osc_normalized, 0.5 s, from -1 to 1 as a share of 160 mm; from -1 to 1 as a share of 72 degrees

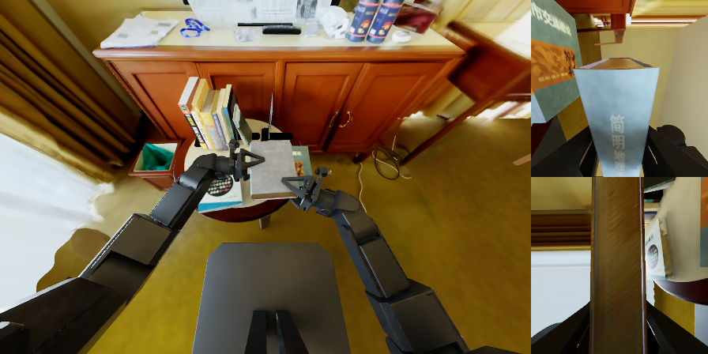R 413 -32 177, 42 91 -1, -2 0 -100, 45. L 487 37 175, 8 -100 0, 0 0 100, 45. Base. Camera 218 28 565, 49 -1 -87, 0 -100 1

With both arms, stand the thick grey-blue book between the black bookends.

[0.000, 0.000, 0.030, 0.002, -0.037, 0.001, 1.00, 0.009, 0.008, 0.041, 0.000, -0.034, 0.005, 1.00, 0.000, 0.000, 0.000]
